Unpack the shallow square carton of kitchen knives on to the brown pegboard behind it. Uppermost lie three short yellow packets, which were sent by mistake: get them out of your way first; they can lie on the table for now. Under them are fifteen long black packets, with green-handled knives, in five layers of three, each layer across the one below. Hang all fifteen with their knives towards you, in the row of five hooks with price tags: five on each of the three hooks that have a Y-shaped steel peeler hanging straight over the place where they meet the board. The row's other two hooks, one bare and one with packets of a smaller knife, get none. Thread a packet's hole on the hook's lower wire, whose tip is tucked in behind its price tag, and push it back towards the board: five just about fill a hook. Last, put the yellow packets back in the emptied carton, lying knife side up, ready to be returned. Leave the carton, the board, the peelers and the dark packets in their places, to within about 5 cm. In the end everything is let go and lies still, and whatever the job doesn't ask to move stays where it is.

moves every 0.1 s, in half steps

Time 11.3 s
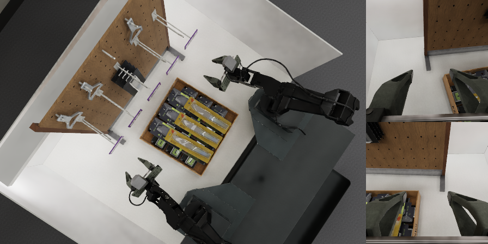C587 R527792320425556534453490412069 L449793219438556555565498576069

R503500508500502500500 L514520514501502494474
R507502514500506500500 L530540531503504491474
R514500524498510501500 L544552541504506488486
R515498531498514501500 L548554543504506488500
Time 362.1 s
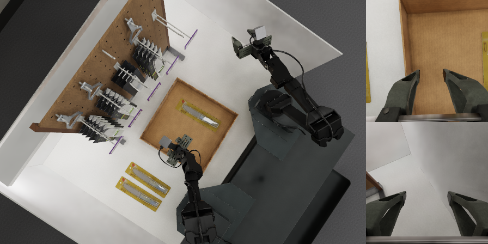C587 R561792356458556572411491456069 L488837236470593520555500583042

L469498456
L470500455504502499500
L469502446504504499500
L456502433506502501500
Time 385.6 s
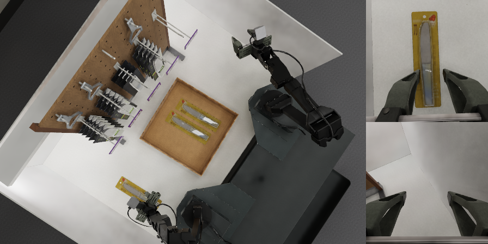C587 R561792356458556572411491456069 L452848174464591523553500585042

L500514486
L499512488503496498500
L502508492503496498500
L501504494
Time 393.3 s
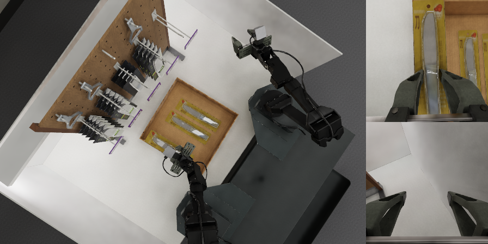C587 R561792356458556572411491456069 L491834231463589525552498585028

L551516533492500498490
L565516541492504498490
L561532534493504500490
L549550527493502500490
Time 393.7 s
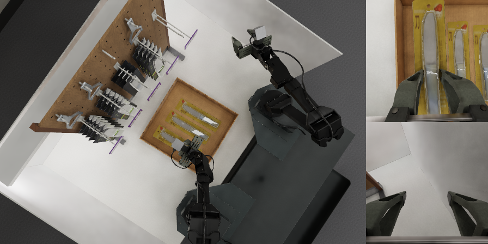C587 R561792356458556572411491456069 L501837238464591522552500586028

L529562515494502502490
L513564506
L503554501
L502546499498506501490
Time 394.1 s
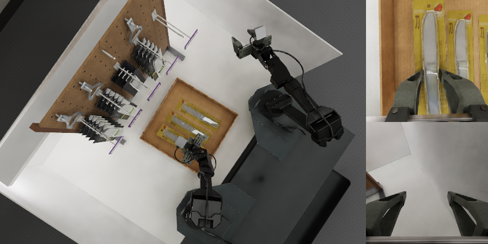C587 R561792356458556572411491456069 L504847239464591521551500586028

L501538497
L501534494496506501490
L499530491
L500524493
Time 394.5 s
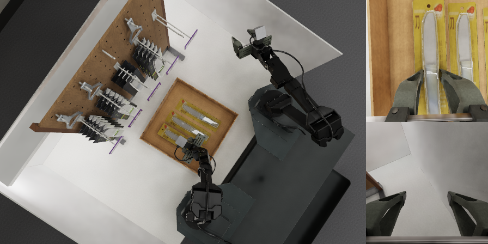C587 R561792356458556572411491456069 L504852239465591521553500585028

L497520495
L498520494
L498520494
L498520494
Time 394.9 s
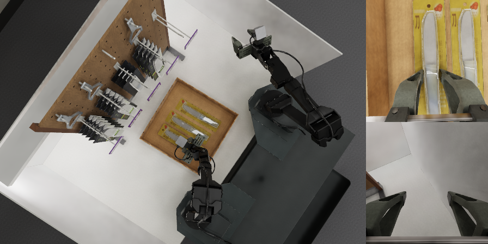C587 R561792356458556572411491456069 L504855239465591521553501585028

L497514495
L497508495
L497504495
L497504495
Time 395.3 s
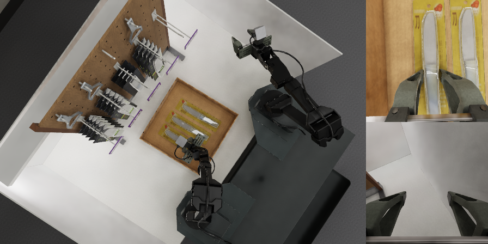C587 R561792356458556572411491456069 L504855239465591521553501585028

L498504494
L497504495
L498504494
L497504495
L498502497
L499502496
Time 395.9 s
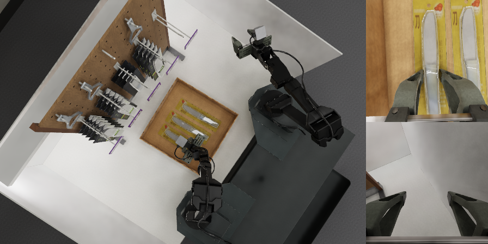C587 R561792356458556572411491456069 L504856239465591521554501584028

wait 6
L499500498500498500516
L498500501500498500515
L498500501501500502512
hold
